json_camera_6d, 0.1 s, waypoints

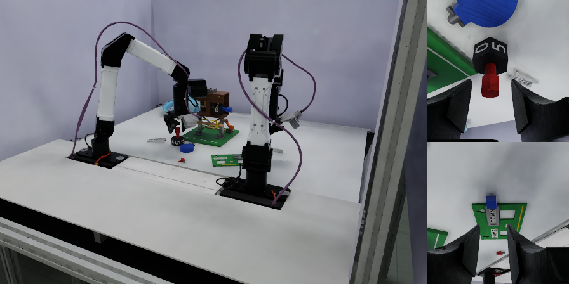R 161 -4 1246, 0 93 36, 5 36 -93, 36. L -145 -45 1393, -1 94 35, -84 18 -51, 52. Camera 513, 0 -93 -36
{"right": {"position": [0.161, -0.004, 1.246], "rotation": [0.999, -0.015, 0.051, 0.053, 0.363, -0.930], "gripper": 0.036}, "left": {"position": [-0.145, -0.045, 1.393], "rotation": [0.538, 0.302, -0.787, -0.843, 0.185, -0.506], "gripper": 0.052}}

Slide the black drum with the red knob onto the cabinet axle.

{"right": {"position": [0.160, -0.003, 1.246], "rotation": [0.999, -0.015, 0.043, 0.045, 0.360, -0.932], "gripper": 0.036}, "left": {"position": [-0.144, -0.046, 1.393], "rotation": [0.540, 0.303, -0.785, -0.841, 0.185, -0.508], "gripper": 0.004}}
